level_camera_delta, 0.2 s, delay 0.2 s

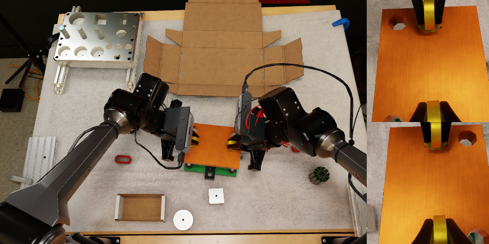R 73 732 235, -64 77 8, 13 0 99, 9. L -25 731 248, 64 77 -9, -13 0 -99, 9. Camera 853, -6 93 37, 100 7 0

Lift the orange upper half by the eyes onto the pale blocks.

R488502445500500500491 L488503444500500500491
